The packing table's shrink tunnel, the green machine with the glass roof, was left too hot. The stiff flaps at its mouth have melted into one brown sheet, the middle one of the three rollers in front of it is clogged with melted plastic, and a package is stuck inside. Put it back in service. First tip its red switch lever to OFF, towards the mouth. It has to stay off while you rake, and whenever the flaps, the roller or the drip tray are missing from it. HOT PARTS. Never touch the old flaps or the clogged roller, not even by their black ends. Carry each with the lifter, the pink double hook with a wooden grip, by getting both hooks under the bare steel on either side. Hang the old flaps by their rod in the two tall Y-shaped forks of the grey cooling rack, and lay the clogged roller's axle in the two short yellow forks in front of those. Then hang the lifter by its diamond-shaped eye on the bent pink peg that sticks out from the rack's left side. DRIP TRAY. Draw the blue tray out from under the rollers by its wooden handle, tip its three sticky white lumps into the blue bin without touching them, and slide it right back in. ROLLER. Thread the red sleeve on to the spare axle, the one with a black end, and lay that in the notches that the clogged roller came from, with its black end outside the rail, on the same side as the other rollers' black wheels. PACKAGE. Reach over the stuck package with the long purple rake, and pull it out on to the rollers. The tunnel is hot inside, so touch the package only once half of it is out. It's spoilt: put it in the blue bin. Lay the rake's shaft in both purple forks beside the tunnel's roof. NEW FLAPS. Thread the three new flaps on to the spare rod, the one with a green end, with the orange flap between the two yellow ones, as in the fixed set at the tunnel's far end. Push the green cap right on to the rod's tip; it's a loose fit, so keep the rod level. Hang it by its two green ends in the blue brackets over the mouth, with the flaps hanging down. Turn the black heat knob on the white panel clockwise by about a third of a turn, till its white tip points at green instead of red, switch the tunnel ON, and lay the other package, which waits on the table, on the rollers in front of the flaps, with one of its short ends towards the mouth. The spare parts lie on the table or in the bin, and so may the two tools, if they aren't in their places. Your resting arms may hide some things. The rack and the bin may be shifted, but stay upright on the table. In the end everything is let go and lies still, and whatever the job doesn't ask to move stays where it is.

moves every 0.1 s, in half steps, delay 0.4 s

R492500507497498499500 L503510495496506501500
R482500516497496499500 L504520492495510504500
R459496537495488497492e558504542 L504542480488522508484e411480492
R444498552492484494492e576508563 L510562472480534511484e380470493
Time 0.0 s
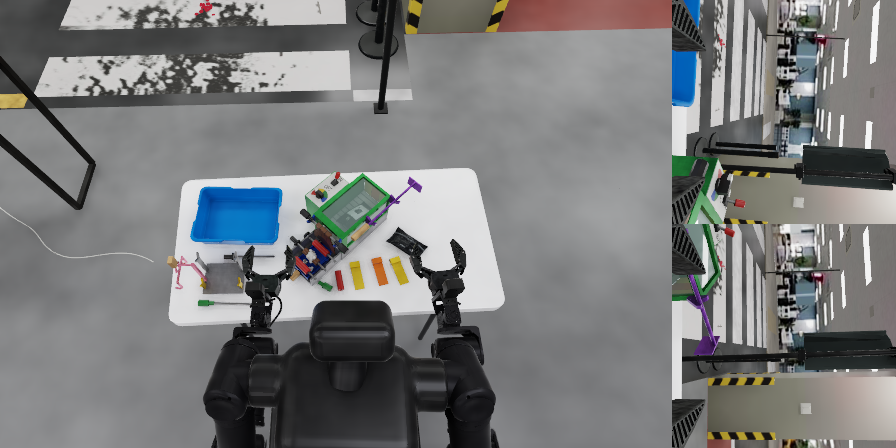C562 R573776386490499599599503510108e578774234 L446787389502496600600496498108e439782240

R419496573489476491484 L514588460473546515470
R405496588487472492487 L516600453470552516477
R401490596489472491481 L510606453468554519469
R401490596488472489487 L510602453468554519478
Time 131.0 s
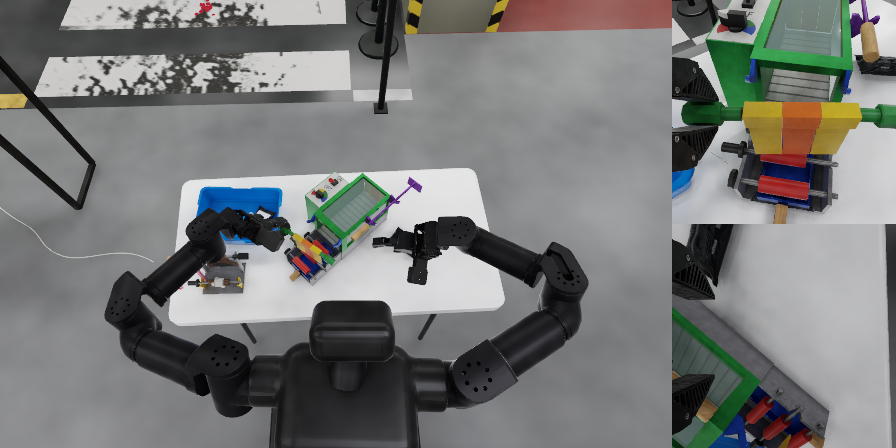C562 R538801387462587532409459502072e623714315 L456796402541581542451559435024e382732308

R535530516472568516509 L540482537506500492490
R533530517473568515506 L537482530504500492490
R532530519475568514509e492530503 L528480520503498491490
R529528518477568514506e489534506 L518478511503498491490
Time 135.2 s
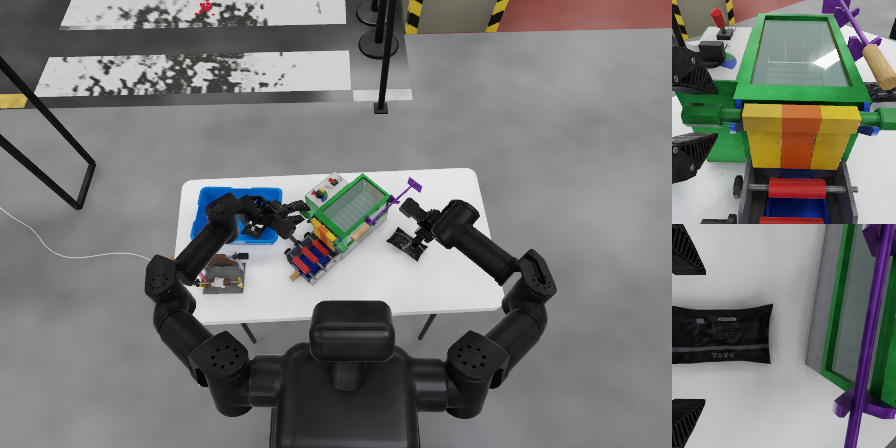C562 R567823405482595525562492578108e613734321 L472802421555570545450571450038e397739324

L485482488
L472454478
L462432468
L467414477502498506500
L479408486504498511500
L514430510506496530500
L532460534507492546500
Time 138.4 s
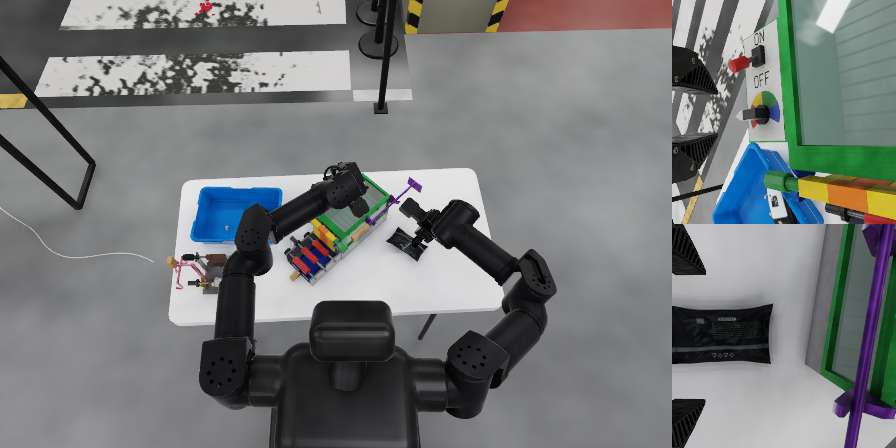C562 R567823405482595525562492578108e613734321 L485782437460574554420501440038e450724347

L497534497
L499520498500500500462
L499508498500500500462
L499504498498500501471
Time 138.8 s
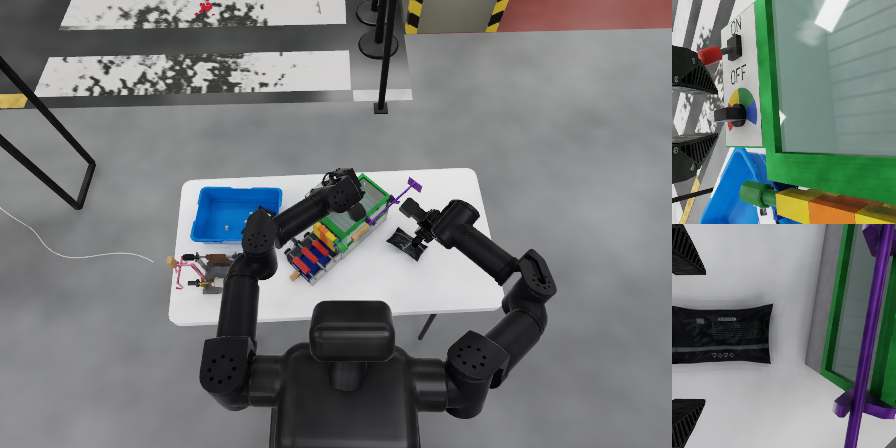C562 R567823405482595525562492578108e613734321 L483792439460574554420500440038e452728346

L500504500498500501489
L500504500499500498488
L499504498499500498488
L501504497499508498490
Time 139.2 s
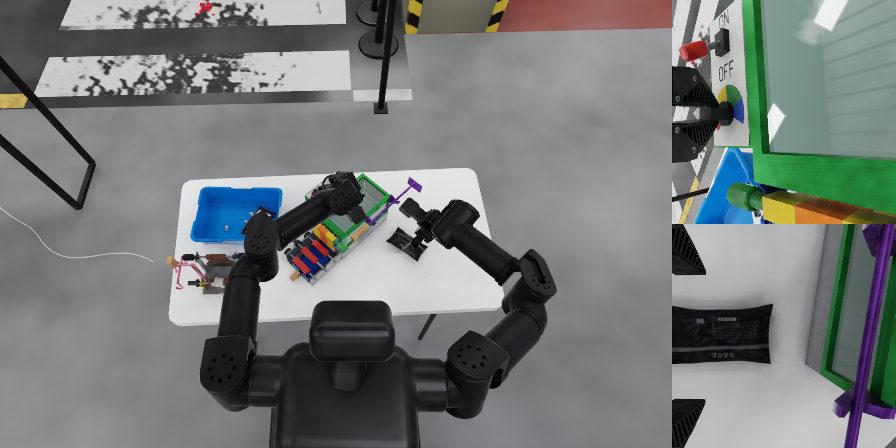C562 R567823405482595525562492578108e613734321 L483795439460574554420500439012e453729346

L502504499500514500490
L502504499500532500490
L502504499500548500490
L502502499500560500490
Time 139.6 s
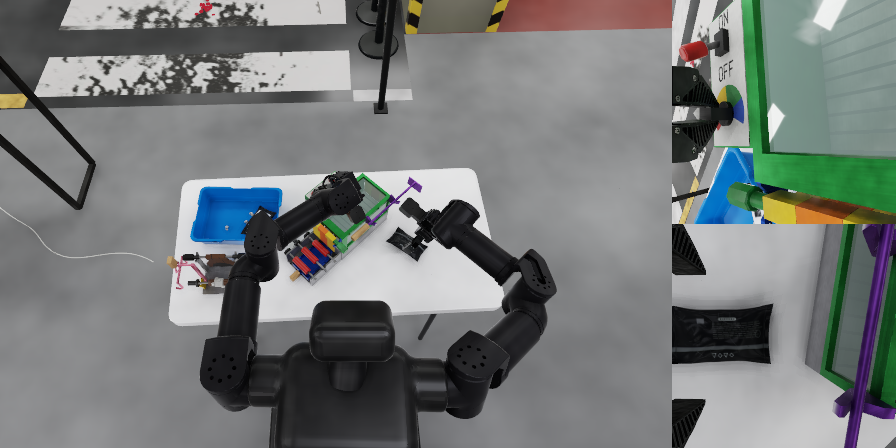C562 R567823405482595525562492578108e613734321 L483795439460574554420500440012e452729346

L502502499500564500490
L502502499500566500490
L501502497500566500490
L501502497500566500490
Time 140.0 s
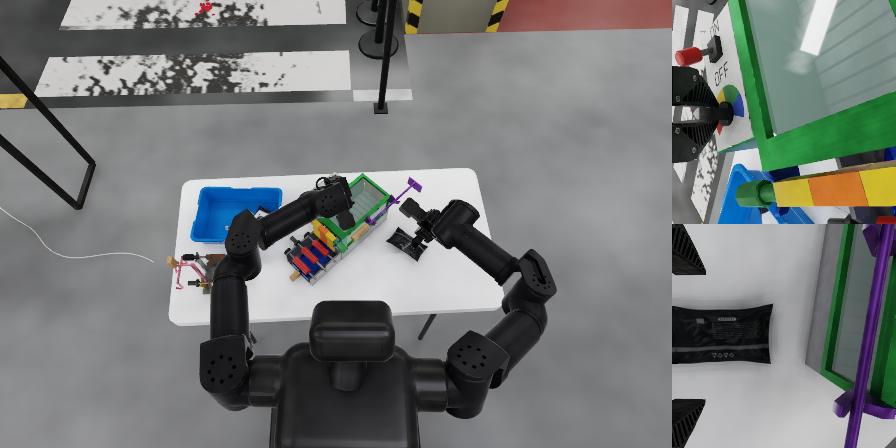C562 R567823405482595525562492578108e613734321 L483795439475574562407500463012e440727346

L501502497500566500490
L499502498500566500490
L499502498500564500490
L499502498500564500490
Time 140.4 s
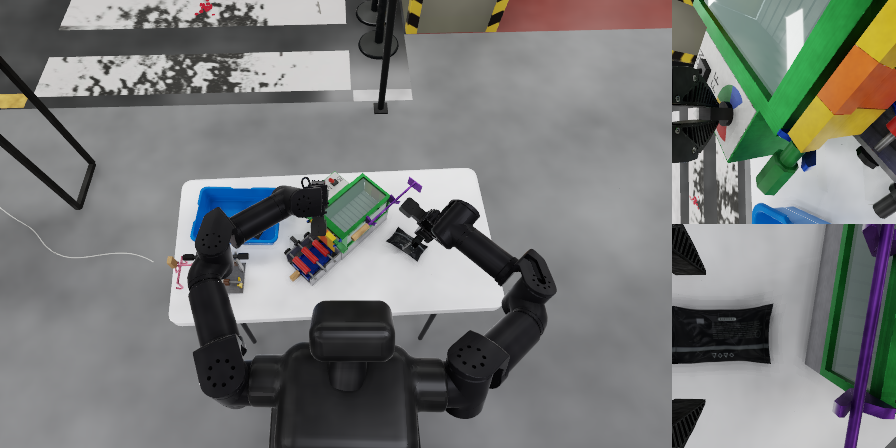C562 R567823405482595525562492578108e613734321 L484795439507574566401500510012e425722345

L499502498500564500490
L499502498500564500490
L499502498501564502490
L497502499501556502490
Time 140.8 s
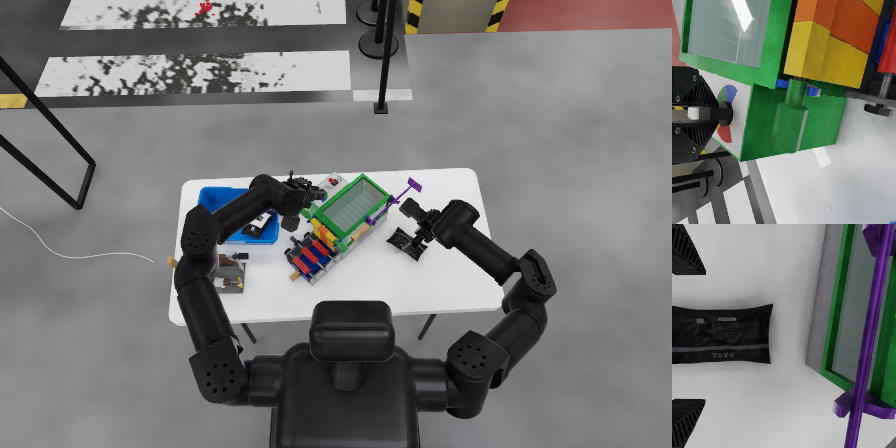C562 R567823405482595525562492578108e613734321 L485795439534574558414500551012e419716343

L497502499500550500490e537526511
L497502499500536500490e533528510
L498502501497520499490
L498502501498510501520
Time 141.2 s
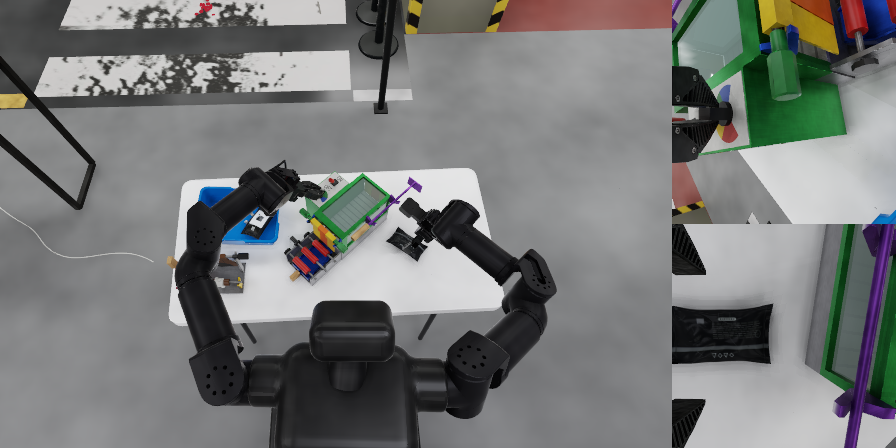C562 R567823405482595525562492578108e613734321 L485795438557574535448500585012e421713344

L498502501500502500520
L498502501500500500518
L499502498500500500508
hold
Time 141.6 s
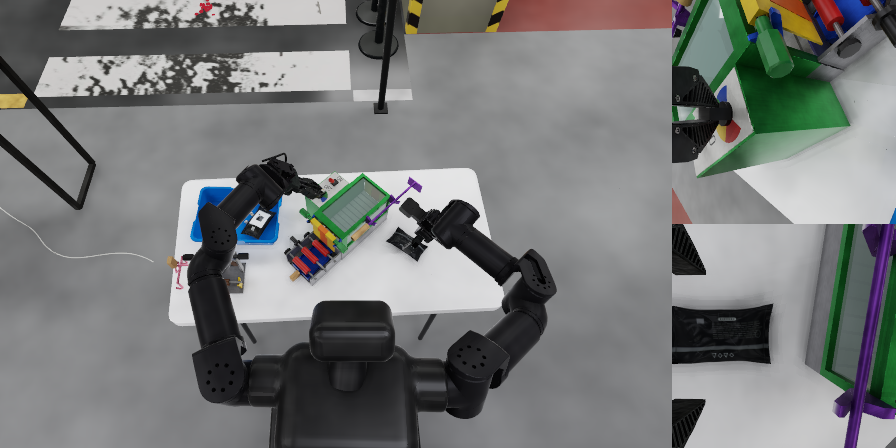C562 R567823405482595525562492578108e613734321 L485795438565574518473500596012e427718346

hold
hold
hold
R498510501 L498488501
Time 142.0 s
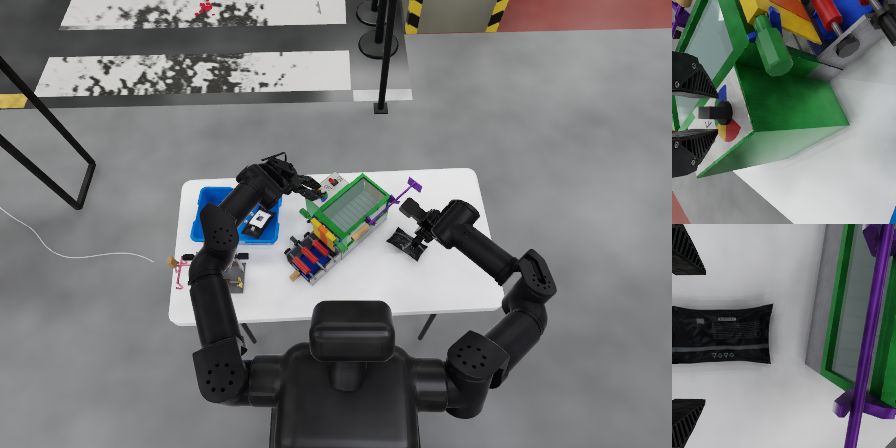C562 R567823405482595525562492578108e613734321 L485795438565574517474500597031e428718346

R497520503 L496474499
R494542506 L494448500504502501500
R493560511500498500500 L494432500506506504500
R490568509 L501450504519516513493
R492568507498498501500 L508474506530526522493
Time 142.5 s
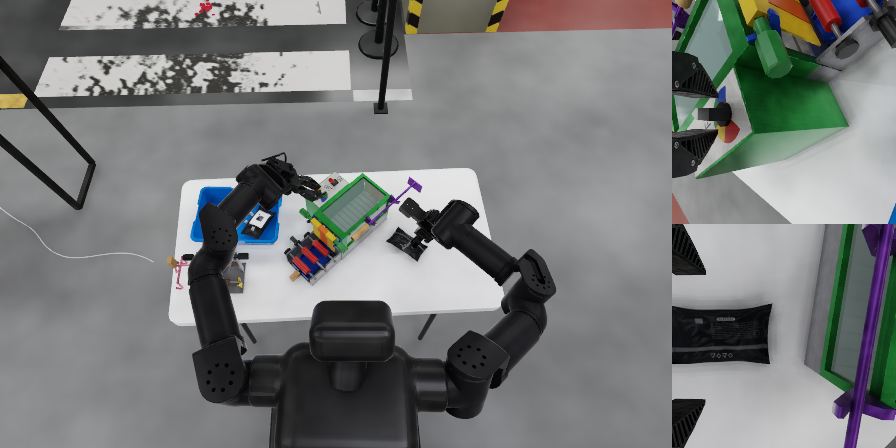C562 R567824406482595525562492578108e613735321 L485794438564575517474500597031e427717346

R492558507 L512492504544538532483
R496550506 L515490508555548539487
R496536506 L518498504558552542485
R495528504 L519506506559552544490
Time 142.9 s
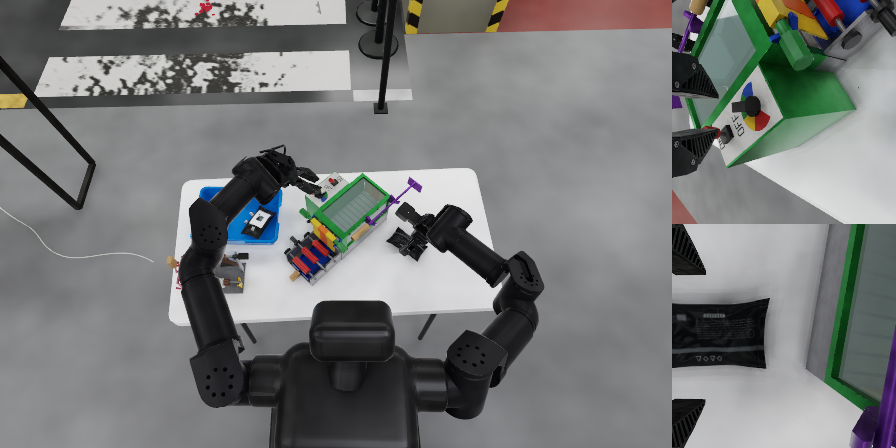C562 R565833408482595525561491579108e609739322 L484785439562576519479492597030e424711345

R497514503 L516514503548546537492
R500506500 L515514499540538531500
L506512500528524520495
L508508497517516513500
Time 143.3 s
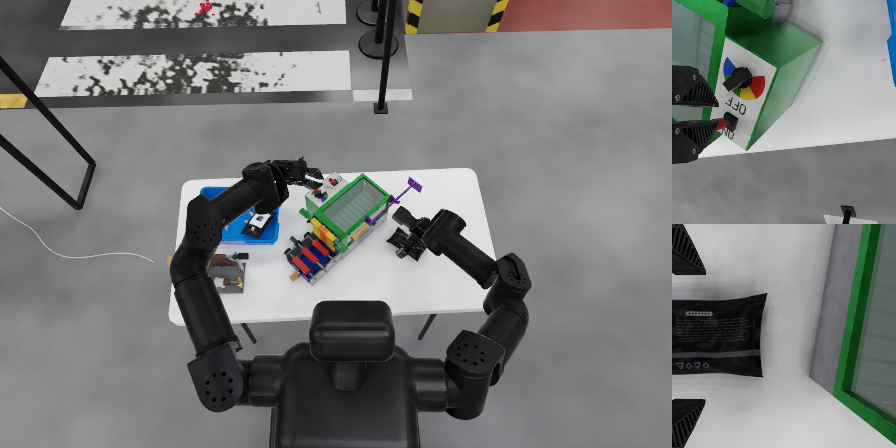C562 R564843410481595524561492579108e604743324 L486784442547581535521451585011e421704343

L503502501508508506500
hold
hold
hold
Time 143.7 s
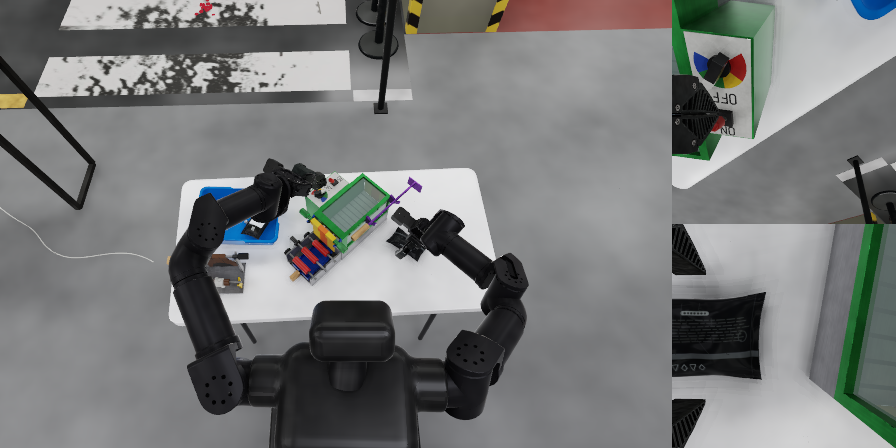C562 R563844410481595524561492579108e603744324 L488786443541579546549439562000e421702343

hold
R500500500500500500460 L504508505
R500500500500500500460 L509520508
R500500500500500500460 L518536511
R500500500500500500460 L522542516
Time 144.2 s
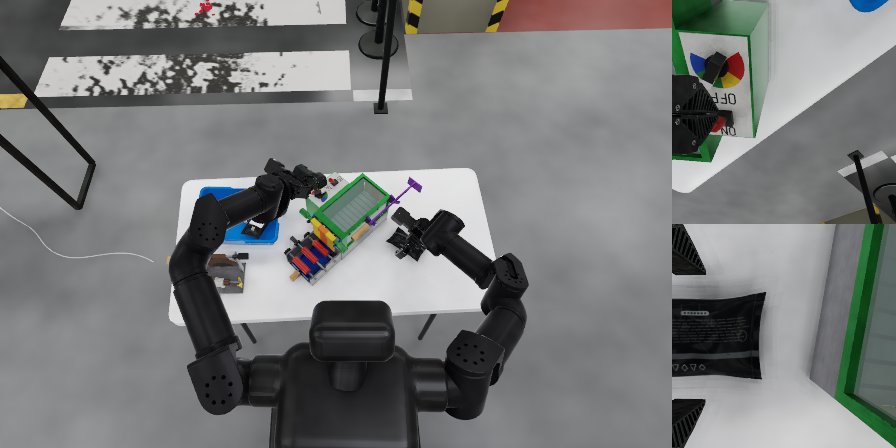C562 R563844410481595524561492579108e603744324 L489786443541579547552438559000e421702343

R500500500500500500460 L526526521
R500500500500500500469 L527510523
R501502497499500498475 L529500524
R501502497499500498475 L529500524
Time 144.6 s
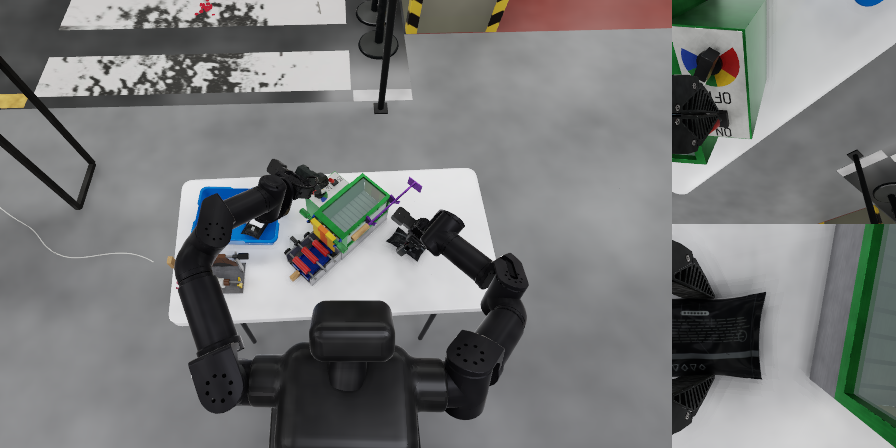C562 R563844410481595524561492579067e603744324 L491790445540578547552438559000e424704344

R499500498500500500475 L525502519
L523502518
R499488498 L513502508
R499476498 L507502502
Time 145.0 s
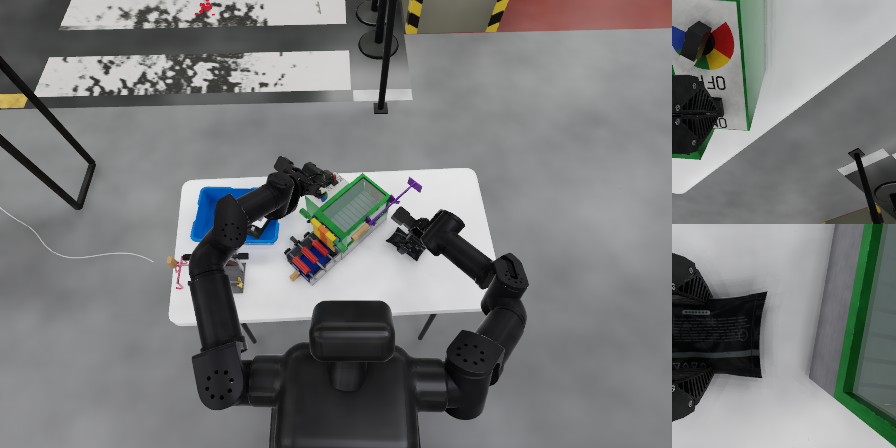C562 R563844410481595524561492579056e603744325 L495792449540579547552438559000e431709346

R510452492 L501492496
R518432490 L497480491
R519438494 L484454478
R511454496 L475438468
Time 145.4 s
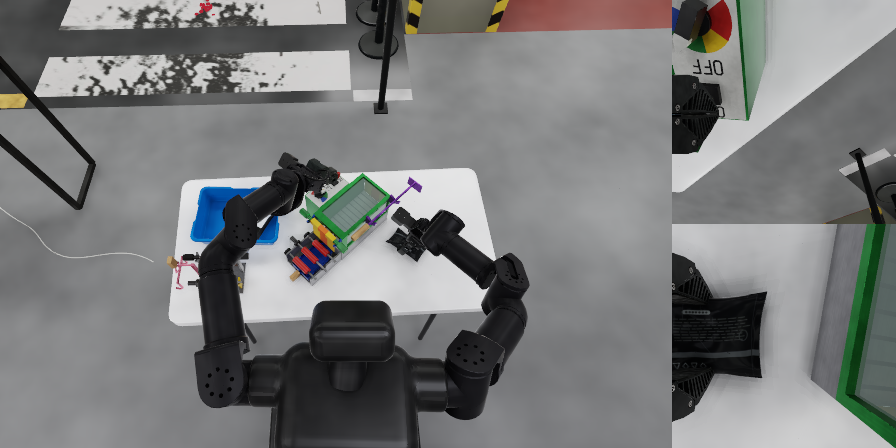C562 R564844409482595524561492579056e604743324 L498792452540579546552439559000e436711347

R502474499 L479446473e451460485
R502486506 L489464478e467478488
R498492507 L500484487
R498492507 L503492495
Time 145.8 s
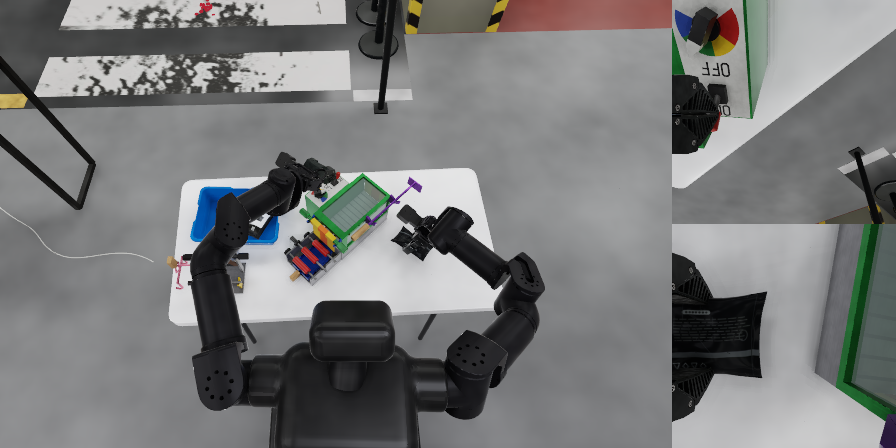C562 R567834406482595523561492579056e610739322 L496786450540578547552438559000e431707346

R497494505
R497494505
R497494505
R497496503
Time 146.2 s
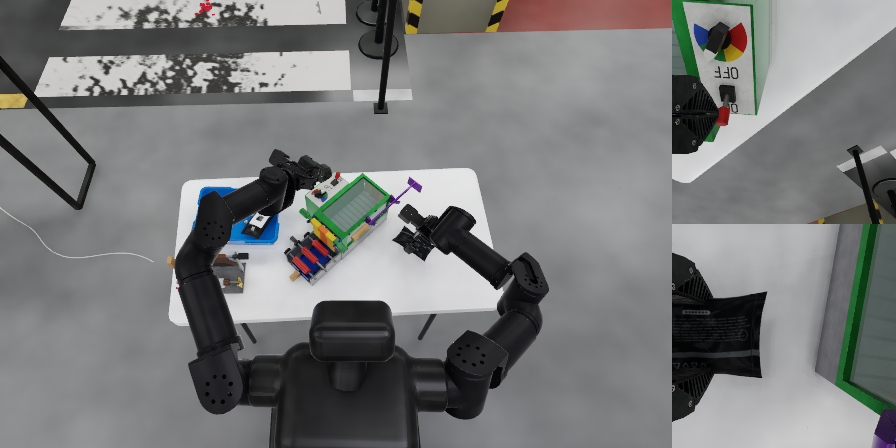C562 R568833405482595524561492579056e611738321 L493780447541578547552438559000e425702344

R499498503
hold
hold
hold
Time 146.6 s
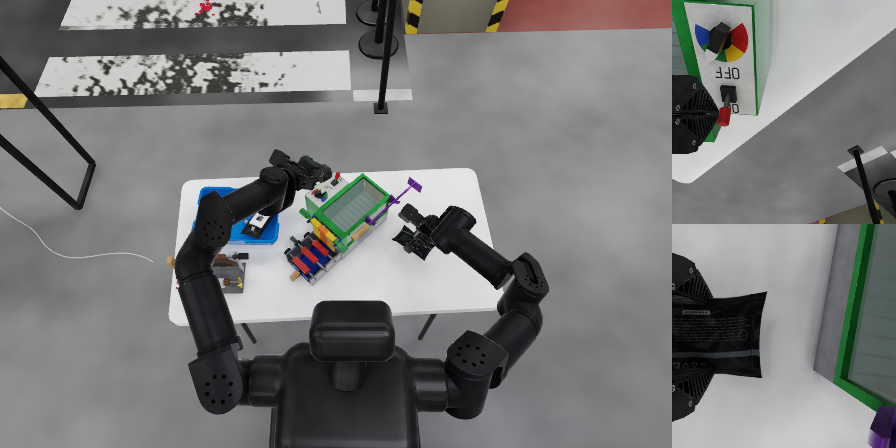C562 R568832406481595524561492579056e612738321 L493780446541579547552438559000e425702344

R491496490499496498490 L488498496498498501500
R481492481501492497490 L477496489498496501500
R458482455503482497490 L448492475500492500500
R442478433505474496490 L425492459500488500500
R420472411505466496490 L396486448500484500500
R412470401507462496490 L388482436500482500500
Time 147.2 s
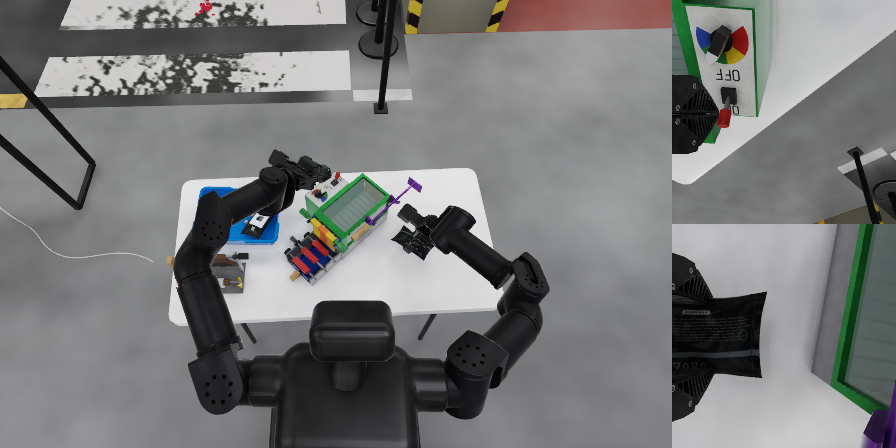C562 R566831405481595524559491580056e612738321 L492780446540579547551439560000e422701343

R403468404507460496490 L377480433500480500500
R400468407507460496490 L381480432500482500500
R390470416509458495490 L379480435500482500500
R383474421509454495490 L379482433499482498500
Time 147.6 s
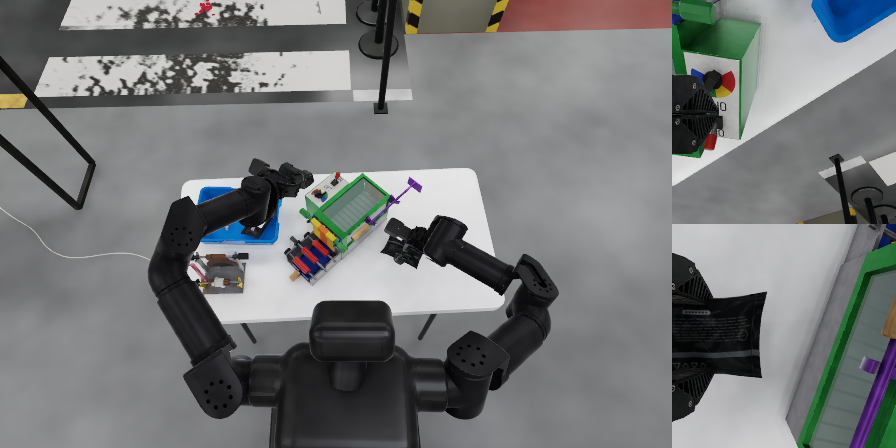C562 R553826392479595524543487589056e615736318 L474777438535579551545439565000e409696335

R376478431508454493490 L396486442499484498500
R374482436508454493490e430512555 L410488450500484500500
R368484445511452494490e416506559 L443490466500490500500
R369490447509454495490 L465494478
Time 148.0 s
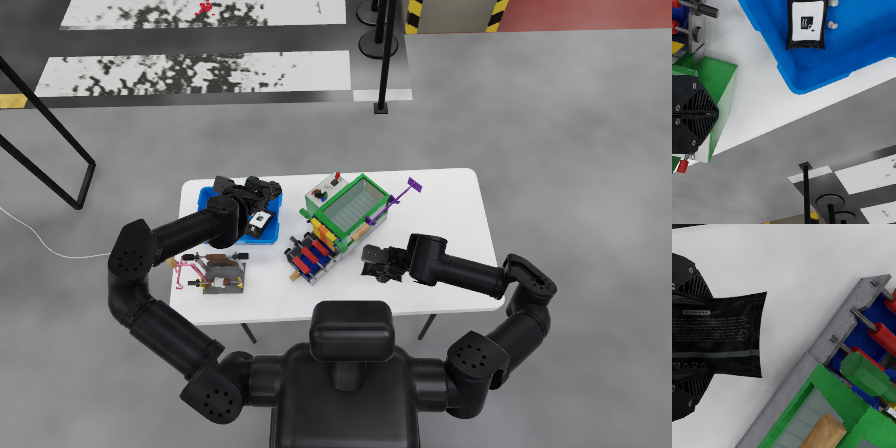C562 R533820374476594523515480597056e613736320 L449773425527579555536438570000e390693319

R365490469510452492490 L484498490e498486488
R366490490510450492490 L495502497e506476500
R377490536512454492490
R391494572512458492490
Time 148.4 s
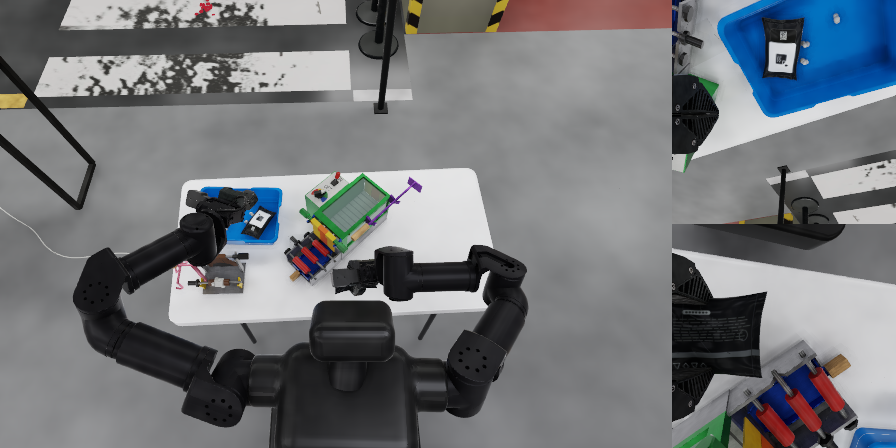C562 R507816362473594521483474595056e599736331 L433771416522579558529438573000e380696306

R412496597511466494490
R427500598509470495490
R464514590507482496490 Le508480504
R492524577505492496490 Le510478505
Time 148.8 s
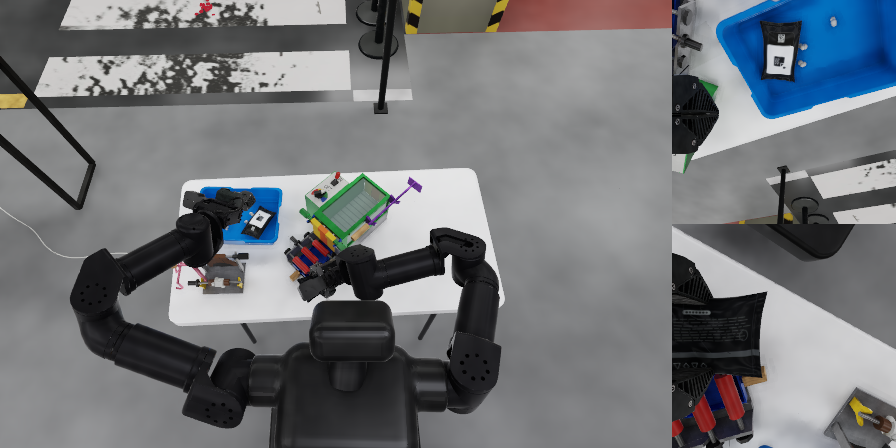C562 R480814362470594516451470582056e579729342 L431770416522579557529438573000e380694304

R514528554e494526496
R514526535e502530493
R508518512
R504506505
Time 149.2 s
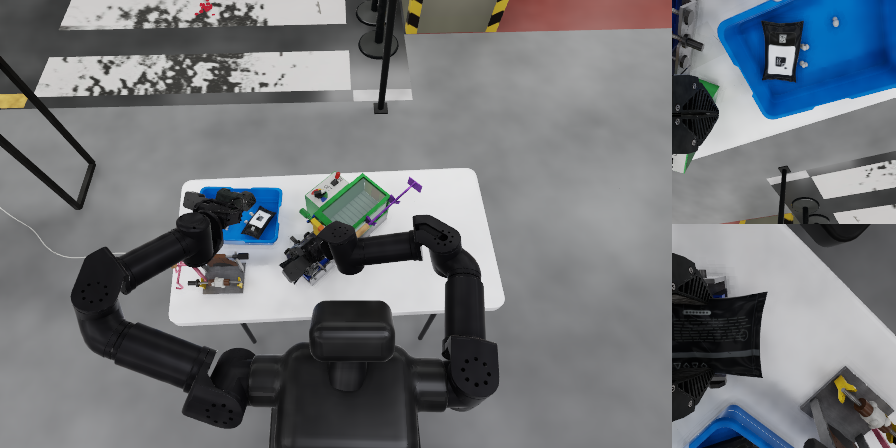C562 R467814377468594515436467570056e566723345 L432771416523579557529438573000e381693305

hold
hold
hold
hold
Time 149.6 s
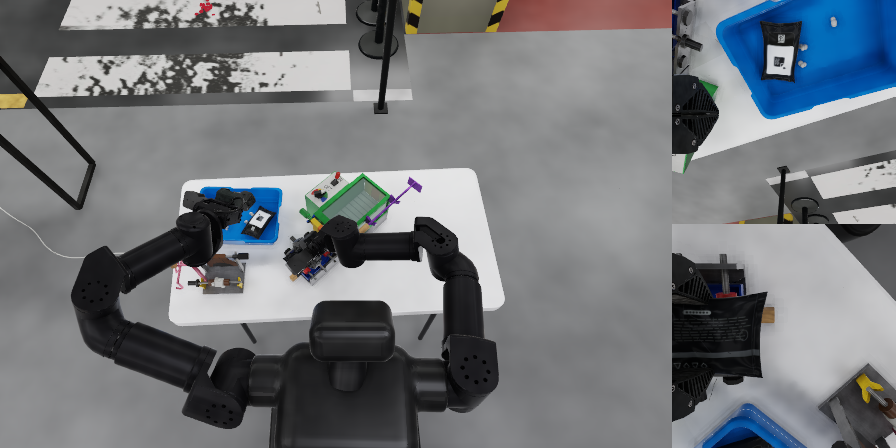C562 R469818385470594516435468569056e566727344 L431771416522579557529438573000e381692305

hold
hold
hold
R503510503500498500490
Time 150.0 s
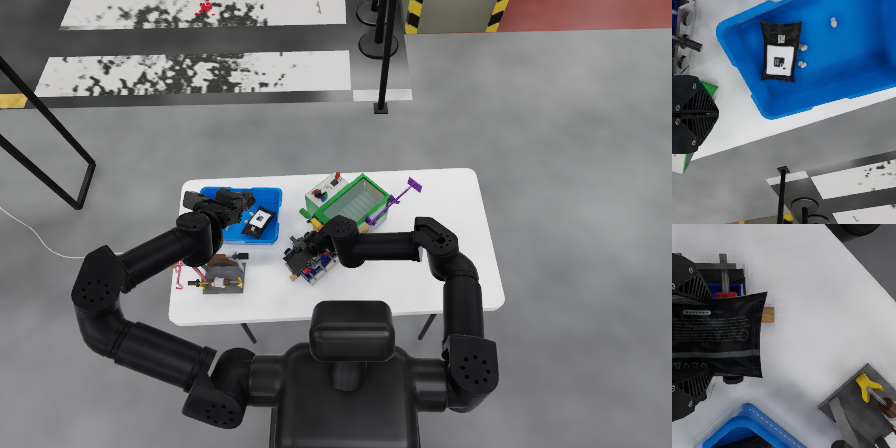C562 R469818385470594516435468569056e566727344 L431771416523579557529438573000e381691305

R508518506499496498490
R513528506499496498490
R510530505
R507528502
R503522501
R499512498e500522494
R499506498e503520495
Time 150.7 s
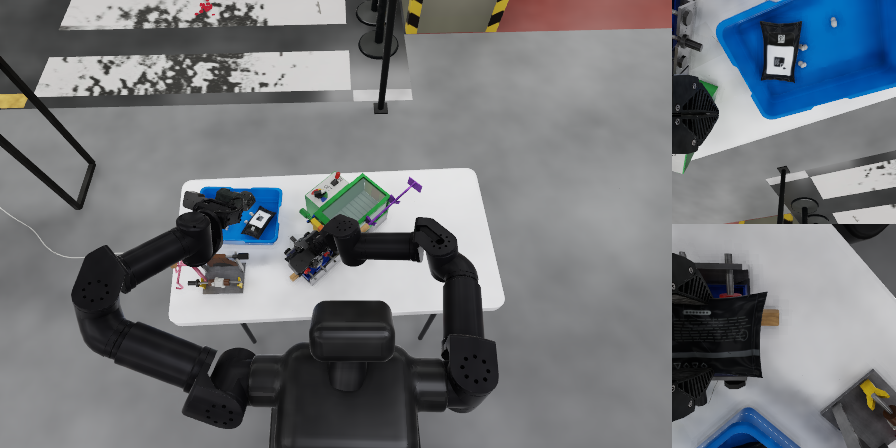C562 R471822387470594515433468567056e566728344 L431771416523579557529438573000e381691305

R499502498498500501506
R499500498
R501500502500500500514
R500500500500500500506
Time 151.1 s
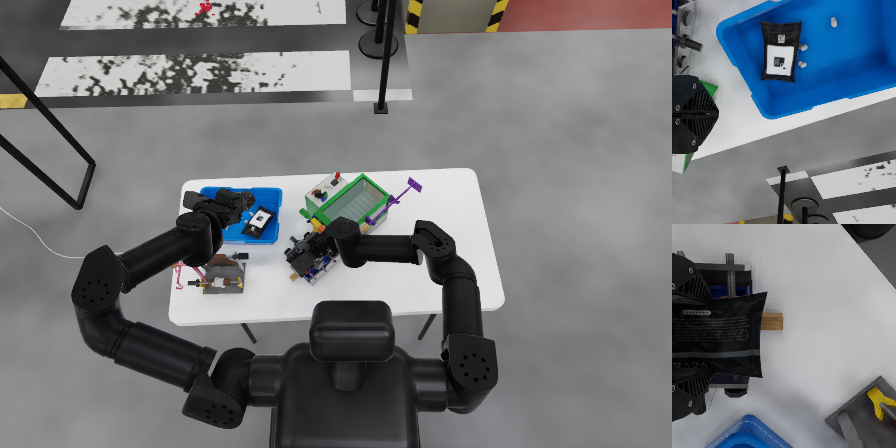C562 R471825387470594515433468567056e565731343 L431771416523579557529438573000e381691305

R500500500500500500514
R500500500500500500509
R500500500500500500523e503512495
R500500500500500500519e504514494
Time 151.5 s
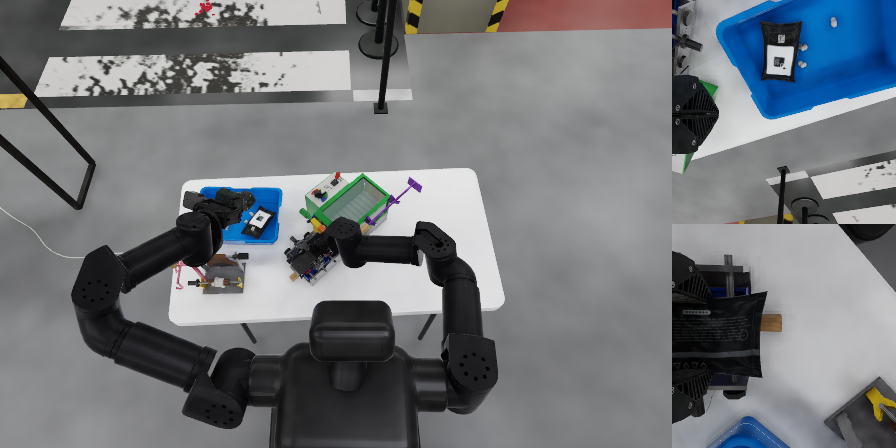C562 R471825387470594514433469567061e566732343 L431771416523579557529438573000e381691305

R499502498498500501513
R500500500500500500505
hold
hold
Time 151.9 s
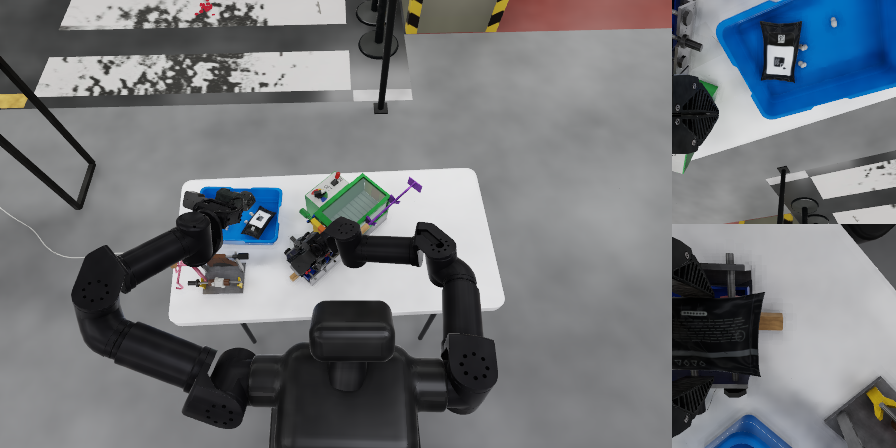C562 R471825387470594515433468567079e566733343 L431771416523579557529438573000e381691305

hold
hold
hold
hold
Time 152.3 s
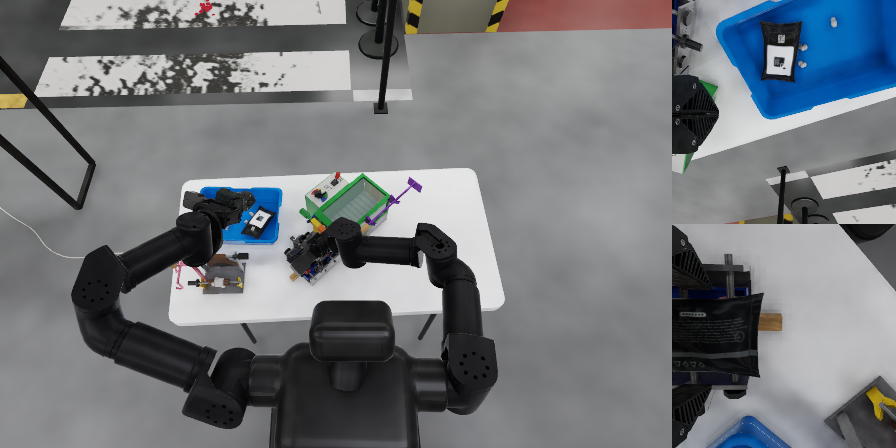C562 R471825387470594514433468567088e566734342 L431771416523579557529438573000e381691305

hold
R503490495
R504478492
R508452487
R513432481
R527420466
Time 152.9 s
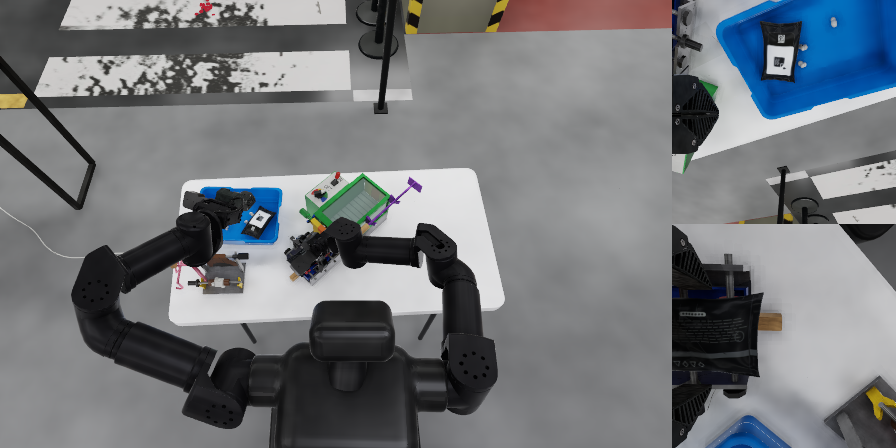C562 R471825387470594514433468567088e567733342 L431771416523579557529438573000e381691305

R542418455
R548424453e571474491
R546430455e563480487
R531452467
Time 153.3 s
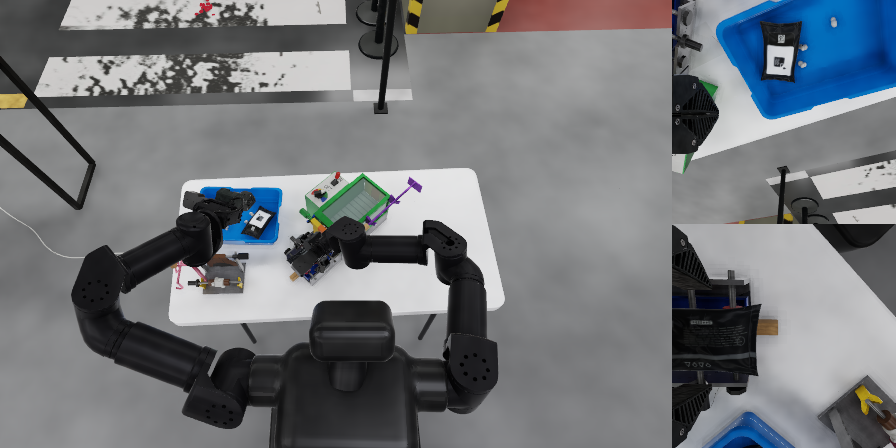C562 R474816382470594514433469568088e572730343 L431771416523579557529438573000e381691305

R520468479
R510486492
R502494499
hold
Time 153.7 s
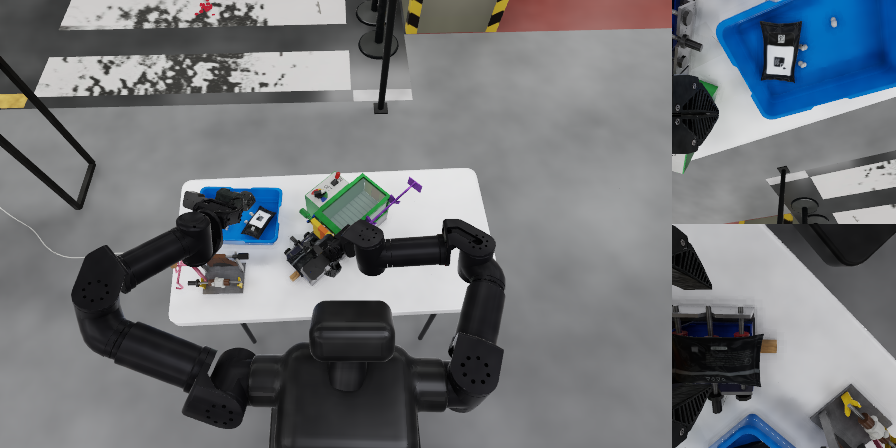C562 R483802373470594514433469567088e584724342 L431771416523579557529438573000e381691305

hold
L500500500500498500540
L500500500500498500540
L502498499500500500540
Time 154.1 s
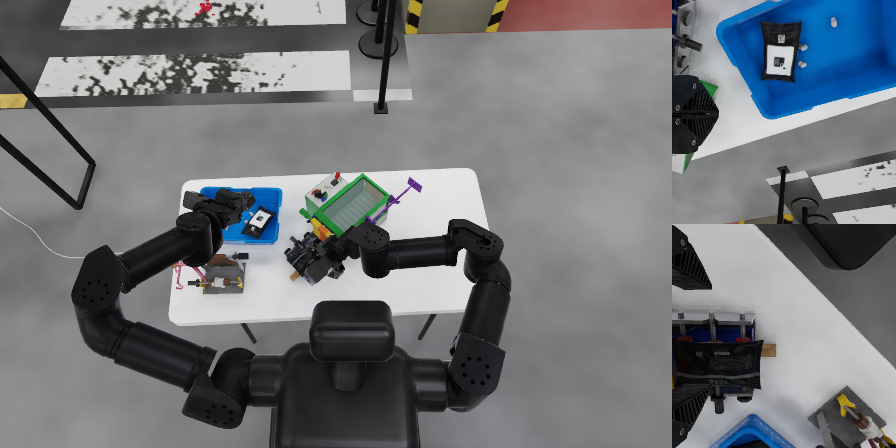C562 R485800371470594514433468567088e587723341 L431771416523579557529438573000e381691305

L502498499500500500540
L500500500500500500540
L500500500500500500533
L499500498500500500519
L499500498500500500508
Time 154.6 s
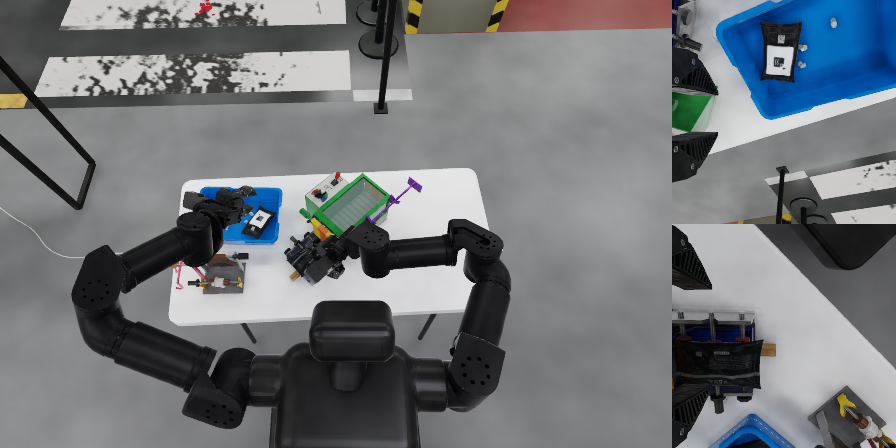C562 R484799371470594514433468567088e587723341 L431771416522579558528438573041e381691305

hold
hold
hold
hold
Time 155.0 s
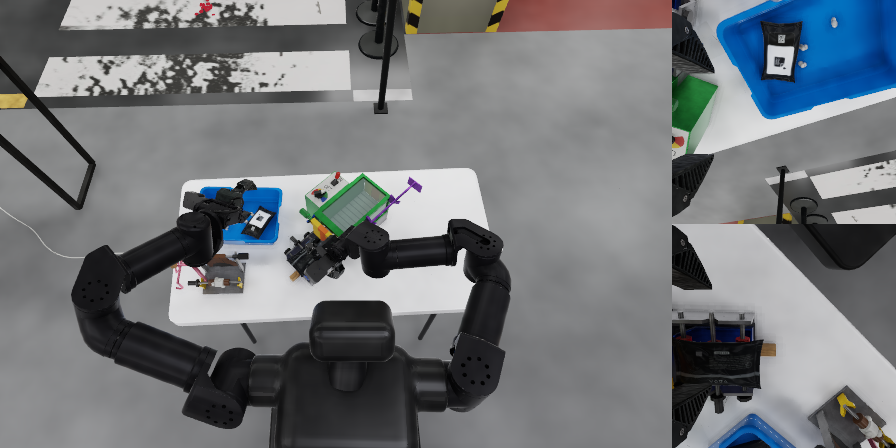C562 R484799371470594514433468567088e587723341 L431770416522579558528438573077e381691305

hold
hold
hold
hold
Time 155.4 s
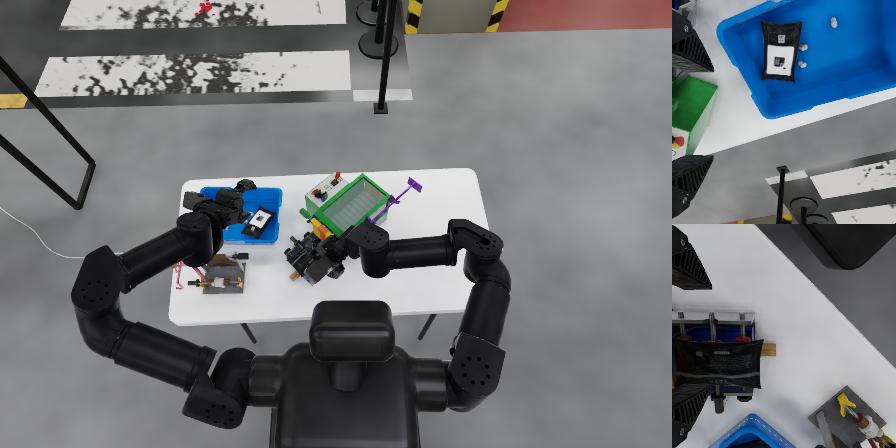C562 R484799371470594514433468567088e587723341 L431770416522579558528438573079e381691305

hold
hold
hold
hold
